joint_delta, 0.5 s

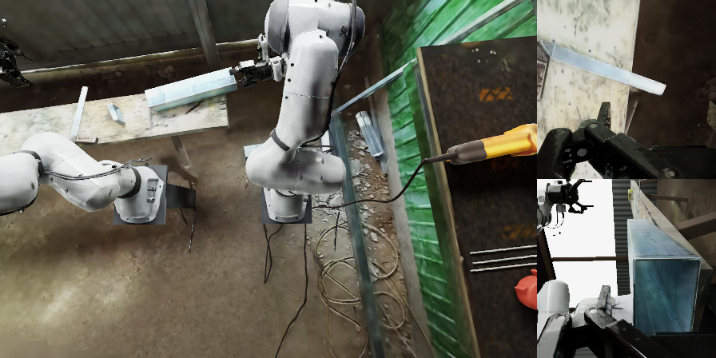R joints -7 54 2 -111 69 85 103, 432 -66 26, -27 96 0, 0 0 -100, 88. L joints -39 -26 77 -139 32 127 88, 362 588 185, 0 1 -100, 96 27 0, 88. Camera -96 -218 946, 12 0 -99, 0 -100 0

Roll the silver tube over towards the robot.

R507498506494507509499460
